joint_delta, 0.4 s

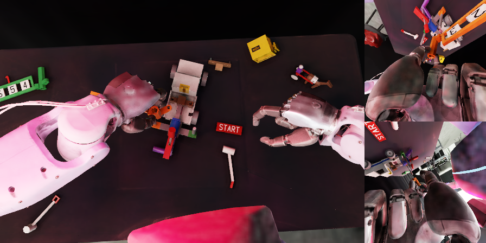R joints 77 -83 -5 110 -81 -6 29, 350 -176 208, -11 71 -69, -94 -29 -15, 30, tips -52 -69 199, -48 -107 199, -28 -75 101, -8 -76 93, 11 -84 84. L joints 112 -54 -24 114 -86 11 -11, 418 66 240, 0 -19 -98, 91 -42 8, 18, tips -46 82 193, -45 109 192, -28 79 97, -7 80 91, 12 87 82. Camera 240 24 946, 20 -2 -98, -11 -99 0

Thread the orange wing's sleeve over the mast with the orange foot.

R500500500500500500500502t500499500i500501500 L498502497492512511490482t500500500i500500500m500500500r500500500
